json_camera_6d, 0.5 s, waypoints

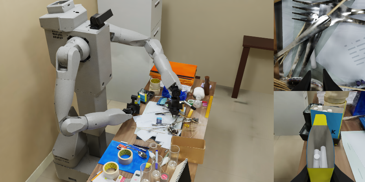R 1 109 2092, 33 -27 91, 94 19 -28, 25. L 273 182 1979, 0 86 51, -99 -7 12, 18. Camera 1310, 0 -83 -56
{"right": {"position": [0.001, 0.109, 2.092], "rotation": [0.098, -0.944, -0.314, 0.940, 0.191, -0.281], "gripper": 0.025}, "left": {"position": [0.273, 0.182, 1.979], "rotation": [-0.136, 0.511, -0.849, -0.991, -0.066, 0.119], "gripper": 0.018}}

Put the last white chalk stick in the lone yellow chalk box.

{"right": {"position": [0.001, 0.109, 2.092], "rotation": [0.098, -0.944, -0.314, 0.940, 0.192, -0.283], "gripper": 0.022}, "left": {"position": [0.270, 0.193, 1.981], "rotation": [-0.140, 0.502, -0.853, -0.990, -0.074, 0.119], "gripper": 0.017}}
